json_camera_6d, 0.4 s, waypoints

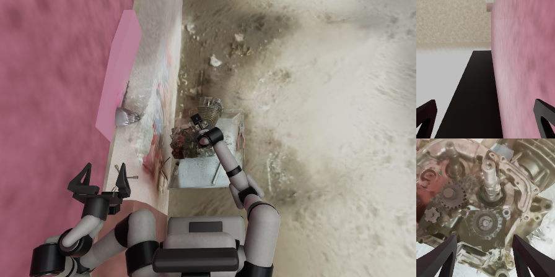R -35 -14 1176, -24 -3 97, 85 -48 20, 51. L -275 78 632, 0 -86 50, -100 0 -1, 89. Camera 1707, -1 -41 -91
{"right": {"position": [-0.035, -0.014, 1.176], "rotation": [-0.462, -0.876, -0.138, 0.854, -0.482, 0.198], "gripper": 0.051}, "left": {"position": [-0.275, 0.078, 0.632], "rotation": [-0.007, 0.503, 0.864, -1.000, -0.003, -0.006], "gripper": 0.089}}

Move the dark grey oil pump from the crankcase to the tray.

{"right": {"position": [-0.042, -0.013, 1.216], "rotation": [-0.446, -0.883, -0.146, 0.862, -0.468, 0.196], "gripper": 0.052}, "left": {"position": [-0.275, 0.078, 0.632], "rotation": [-0.007, 0.503, 0.864, -1.000, -0.003, -0.006], "gripper": 0.089}}
